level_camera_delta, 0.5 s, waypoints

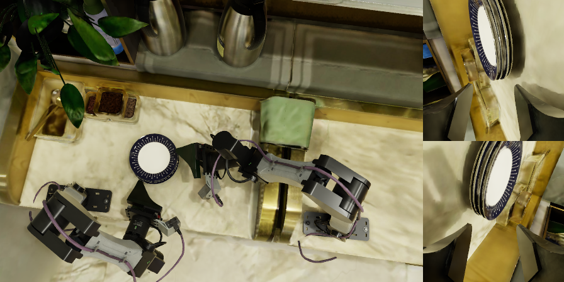R -79 1019 215, -88 47 -5, -47 -88 -4, 58. L -209 1030 108, 26 38 89, -11 93 -36, 53. Camera 1087, 0 97 24, 100 0 0

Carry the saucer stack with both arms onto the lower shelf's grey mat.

R495553499498501497499 L500537506499499501501
